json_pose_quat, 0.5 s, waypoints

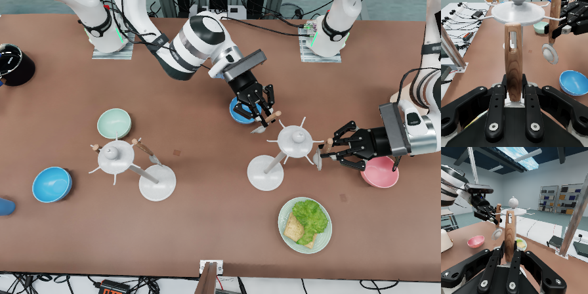R 549 163 328, 80 56 -24, 57 -82 -2, 24. L 637 315 327, 4 -87 -49, -100 -3 -2, 24. Camera 836 31 931, -32 0 -95, -2 100 0
{"right": {"position": [0.549, 0.163, 0.328], "rotation": [0.192, -0.754, -0.227, -0.586], "gripper": 0.024}, "left": {"position": [0.637, 0.315, 0.327], "rotation": [0.342, 0.618, -0.605, 0.369], "gripper": 0.024}}

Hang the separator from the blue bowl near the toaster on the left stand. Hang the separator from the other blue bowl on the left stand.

{"right": {"position": [0.553, 0.167, 0.325], "rotation": [0.188, -0.755, -0.226, -0.586], "gripper": 0.000}, "left": {"position": [0.633, 0.311, 0.332], "rotation": [0.343, 0.620, -0.601, 0.370], "gripper": 0.000}}
